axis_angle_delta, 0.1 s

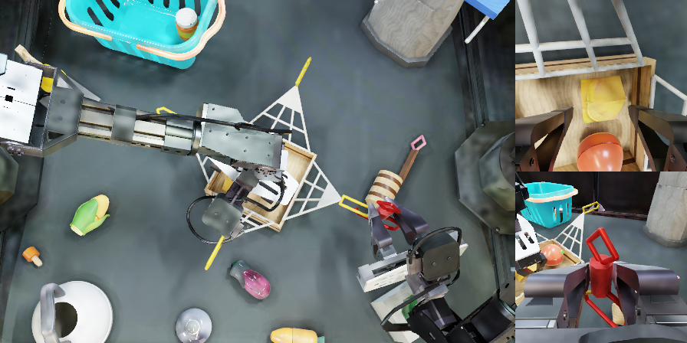R -88 -202 138, 92 32 -23, 33 -95 -1, 18. L 1 6 23, 12 19 -97, 49 84 22, 59. Camera -242 -14 848, 29 0 -96, 0 -100 0

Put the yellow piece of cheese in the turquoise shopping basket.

right position: 0.0 0.0 0.0; rotation: -0.81 -0.27 -0.53 0.1; gripper: 0.0
left position: 0.4 0.3 -0.5; rotation: 0.59 -0.09 0.80 0.8; gripper: 6.0
